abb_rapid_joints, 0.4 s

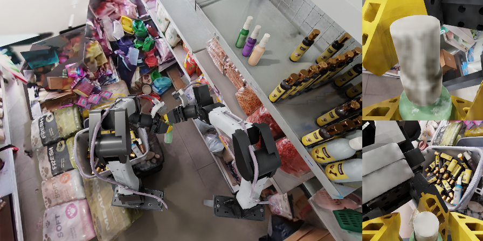R joints 27 115 72 -9 -55 5, 346 117 -197, -5 90 -44, 65 -31 -70, 45. L joints 10 115 65 -59 64 64, 310 114 -232, 2 -90 -43, -68 -32 65, 36. Camera 17 46 524, 39 2 -92, 9 -100 2
T_ROB_R: MoveAbsJ [26.6,114.7,71.6,-8.6,-55.3,4.8], vmax, fine, tool0;
T_ROB_R: g_MoveTo 44.7;
T_ROB_L: MoveAbsJ [10.3,114.9,64.9,-58.6,64.0,64.2], vmax, fine, tool0;
T_ROB_L: g_MoveTo 35.6;

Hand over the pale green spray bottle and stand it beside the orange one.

T_ROB_R: MoveAbsJ [26.5,114.8,71.5,-8.5,-55.0,4.8], vmax, fine, tool0;
T_ROB_R: g_MoveTo 0.0;
T_ROB_L: MoveAbsJ [10.3,114.9,64.9,-58.7,64.0,64.2], vmax, fine, tool0;
T_ROB_L: g_MoveTo 0.0;
